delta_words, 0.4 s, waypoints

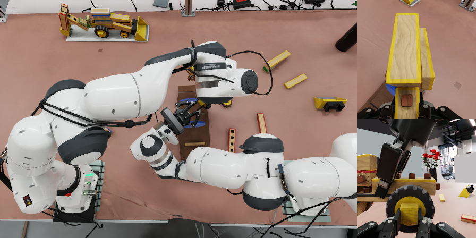R 70 888 360, 79 -1 61, 61 12 -78, 28. L 88 853 444, -30 85 44, 80 -3 60, 32. Camera 1057, -2 95 31, 100 3 0

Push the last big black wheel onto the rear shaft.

R right 4 away 2 tipaway 0 close 28 L right 0 tipaway 0 close 32
